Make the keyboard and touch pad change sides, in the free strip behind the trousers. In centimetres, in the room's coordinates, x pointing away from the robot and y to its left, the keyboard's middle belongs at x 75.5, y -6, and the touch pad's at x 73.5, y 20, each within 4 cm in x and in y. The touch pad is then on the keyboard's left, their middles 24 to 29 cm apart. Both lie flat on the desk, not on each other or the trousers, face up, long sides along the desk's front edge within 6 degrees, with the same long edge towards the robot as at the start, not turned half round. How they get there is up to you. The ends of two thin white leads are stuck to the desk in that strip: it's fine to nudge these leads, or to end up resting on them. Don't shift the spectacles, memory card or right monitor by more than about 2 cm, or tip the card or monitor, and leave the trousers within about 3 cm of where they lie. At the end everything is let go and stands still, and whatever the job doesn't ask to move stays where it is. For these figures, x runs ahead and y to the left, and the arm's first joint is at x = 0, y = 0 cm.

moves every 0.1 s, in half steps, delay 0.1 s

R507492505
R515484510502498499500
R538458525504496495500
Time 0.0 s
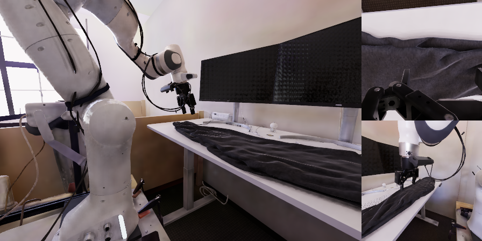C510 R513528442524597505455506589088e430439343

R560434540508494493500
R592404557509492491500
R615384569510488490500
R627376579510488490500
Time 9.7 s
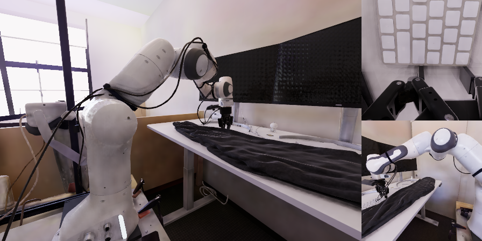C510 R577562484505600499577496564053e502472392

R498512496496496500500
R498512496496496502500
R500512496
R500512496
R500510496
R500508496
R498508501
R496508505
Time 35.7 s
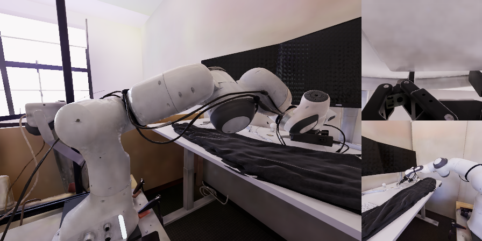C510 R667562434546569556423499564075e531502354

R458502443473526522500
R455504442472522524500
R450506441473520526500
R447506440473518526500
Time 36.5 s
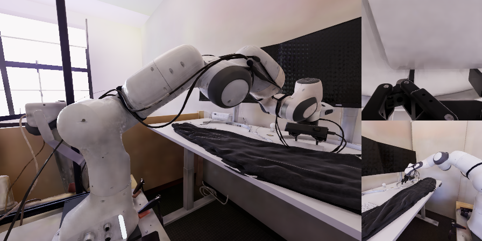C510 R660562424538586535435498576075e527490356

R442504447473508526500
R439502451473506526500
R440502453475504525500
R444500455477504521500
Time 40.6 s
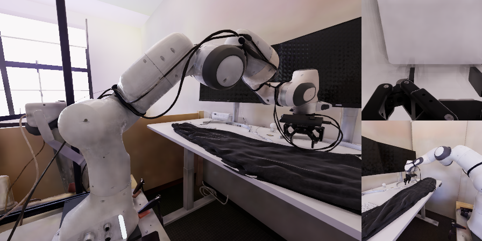C510 R646562414521596516438500579075e523480357

R491440455498562508495
R485444435497588511495
R481458419495608512492
R476468415495618512500
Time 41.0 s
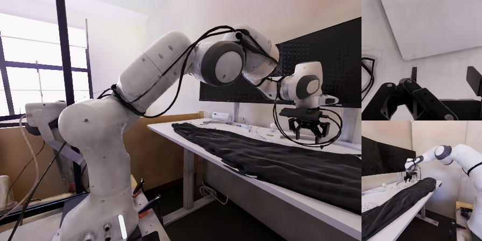C510 R648555409523597512463497593070e522478357

R474478414495622512492
R473484412497624511500
R476488413499624510493
R478490414500624509500
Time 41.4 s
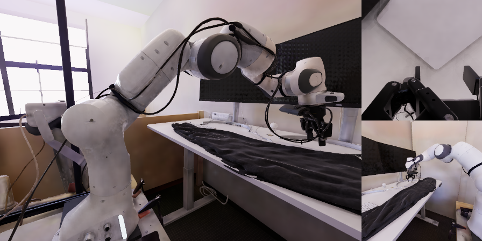C510 R648554397522598499520497598062e520476359

R480494426502612508494
R481498440504600507500
R484506463504574507500
R489514479503552505500
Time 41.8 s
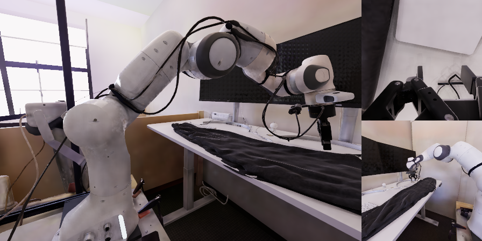C510 R646554385516598489567497574056e520476360

R490512494503532505500
R491506500502520504500
R490498503500514504500
R490494503500510504500
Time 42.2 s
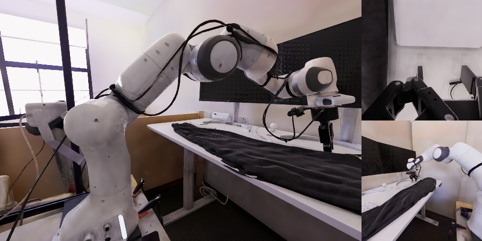C510 R646556383515598488576497564056e521478361

R490492503500510504500
R488492502501508506500
R490494503502506504500
R494496501
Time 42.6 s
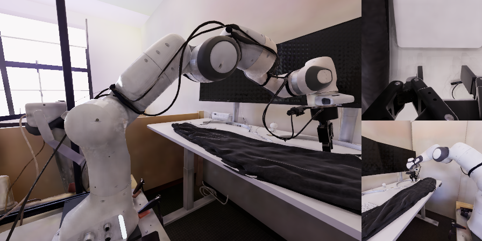C510 R645556384513598487578498562056e521478361

hold
hold
hold
hold
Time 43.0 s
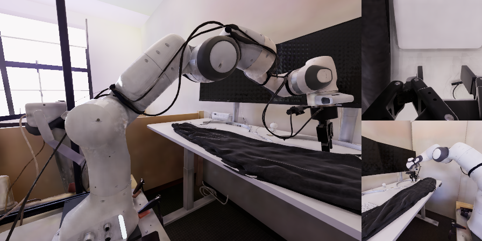C510 R645555384512598488579498561056e521478362

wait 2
R498504501504500503500
R499508503506498506500
R500520500506498506500
R506530499
R508534498
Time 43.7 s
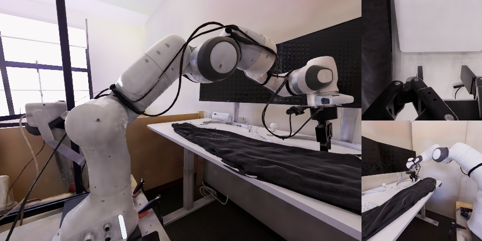C510 R644556384510599489580499560056e521479362

R508532498
R509526500
R512520500503496496500
R514514501504496495500
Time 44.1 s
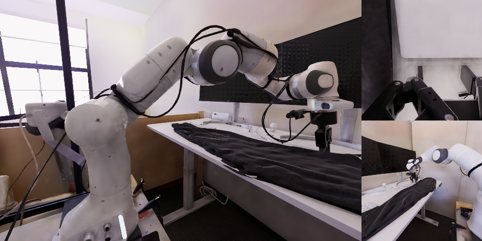C510 R643561384508599489580501560056e522480362

R514512501504496495500
R512508500504496495500
R512506500503496496500
R509504504503496496500
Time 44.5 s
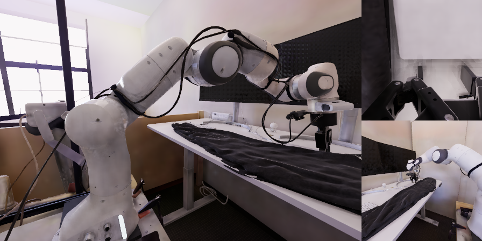C510 R644562384508599489580500560056e523481362

R507506508503496496500
R498506517503496496500
R488506527504496498500
R476506540
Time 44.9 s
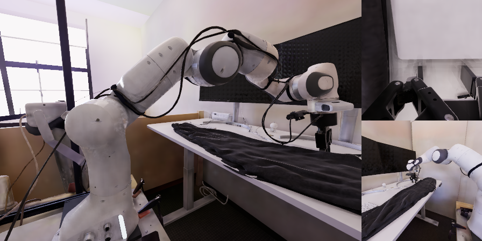C510 R644562384509599489580499560056e523481362

R467502548
R459498550
R452498554
R447500554503502501500
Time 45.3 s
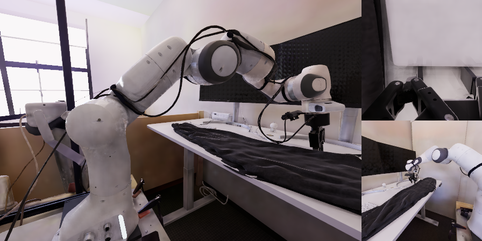C510 R642563390509599490579499561056e521480363

R446498552
R445500550
R444498548
R444498548502504499500
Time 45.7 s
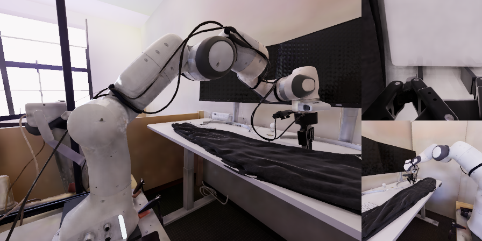C510 R637563398509599491579499561056e519476365

R443498549
R443498549502504499500
R443498549503504501500
R442500548
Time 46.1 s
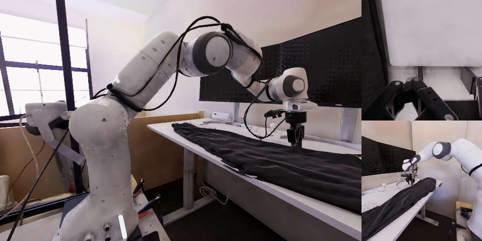C510 R631563405508599491580499560056e516473367

R442500548503504501500
R442498548502506499500
R443498549502506499500
R443498549502506499500
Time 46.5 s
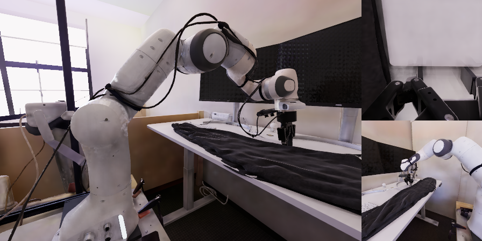C510 R625563412507599491582499558056e514470369

R443498549503506501500
R443498549504506500500
R444498551504504500500
R444498551
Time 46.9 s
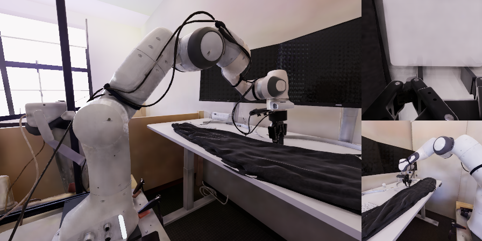C510 R620563419507599492583499556056e512468371

R444498551502504499500
R445498553
R446498552503504501500
R446498552
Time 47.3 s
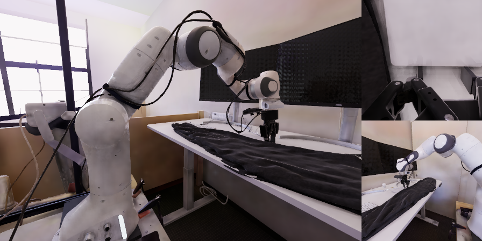C510 R614563426506600492584499554056e510467373

R448498551
R447498549504504500500
R445498550504506500500
R445498550503508501500
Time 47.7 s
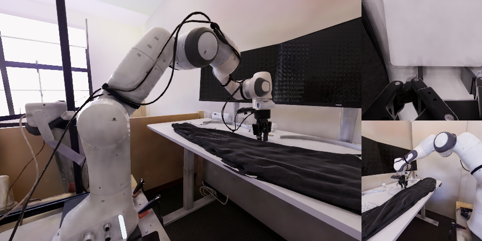C510 R609563434505600493585499553056e508466375

R445498550502508499500
R444498551502510499500
R444498551502510499500
R445498550503508501500
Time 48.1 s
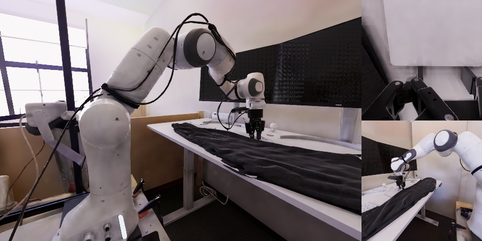C510 R603563442505600494587498549056e506466378

R445498550503506501500
R448498551503506501500
R448498551
R452498554
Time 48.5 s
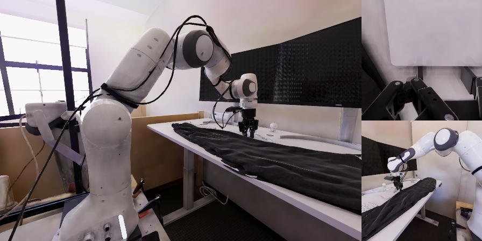C510 R598563449505600495588498547056e505465380

R453498555
R457498555
R460498556501500502500
R468500549
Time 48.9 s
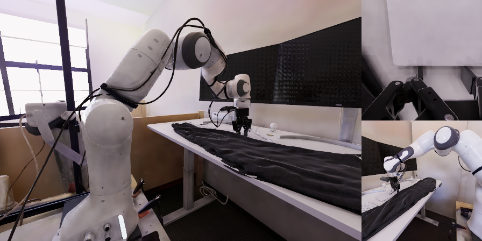C510 R592563457505600495589498546056e503466383

R475500546
R482500537501498502500
R487502530
R491502521
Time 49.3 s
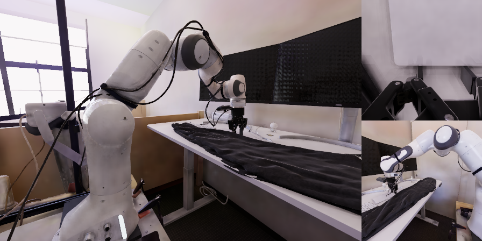C510 R588562463505600496588497547056e502466385

R494500515
R497500511
R496500509
R496500509
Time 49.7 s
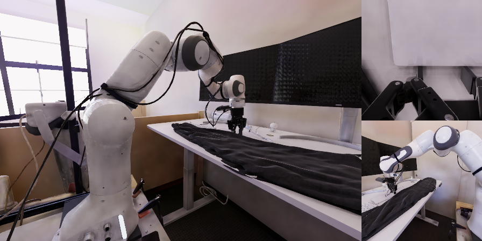C510 R588563464505600497588497547056e502466385

R495500507
R495500507
R498500505
hold
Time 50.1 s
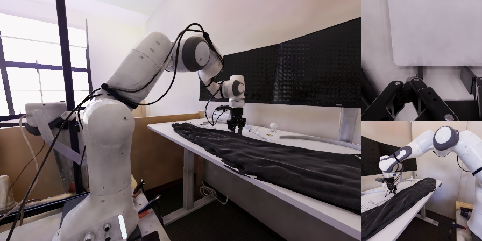C510 R587563465504600497588498547056e502467385

hold
hold
hold
hold
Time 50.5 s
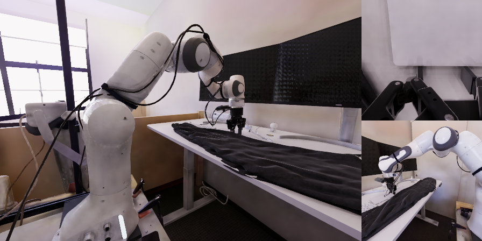C510 R587563466504600497588498547056e503467386

hold
hold
hold
hold
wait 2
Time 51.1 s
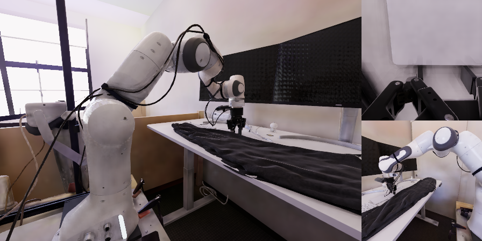C510 R588563465504600496588498547056e503467386

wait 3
R497488499
R497476499
R488454502501486502500
R477436503504470503500
R456436508507436508500
R438444507510410510500
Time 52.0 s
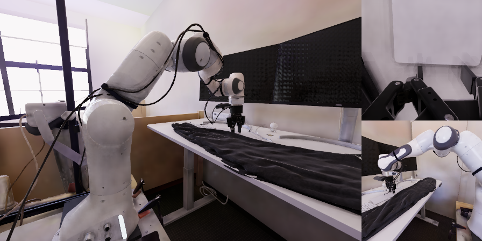C510 R587558467504600498584498554056e502466385

R422462508510392515507
R410480506511384519507
R404492507508380523508
R402498508506378524500
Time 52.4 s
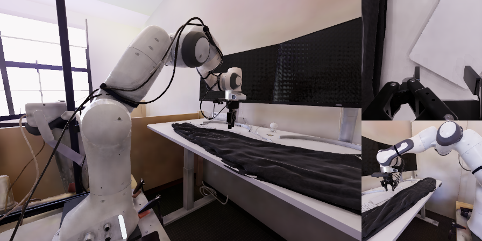C510 R578552470497600502547499588063e501463381

R404504511502378524505
R406508515500378525500
R418520517498390522505
R437532518498402517500
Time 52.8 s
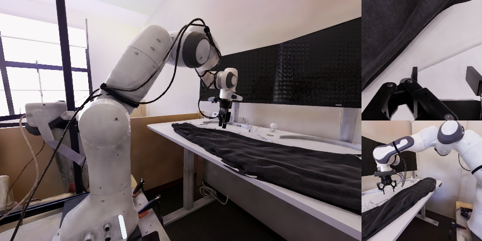C510 R564552472485599497488501599068e501463381

R465532515500432512500
R485528510499460507500
R497520506500478504500
R503512505501488502500
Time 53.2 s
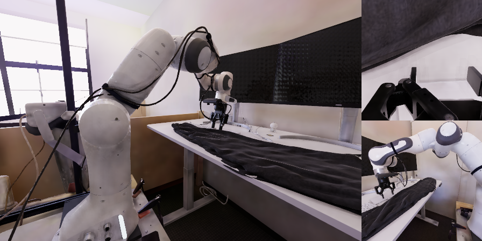C510 R558556473482598491458501591071e502465383

R500520504501490502500
R500528504500492500500
R500534504500494500500
R501536506500494500500
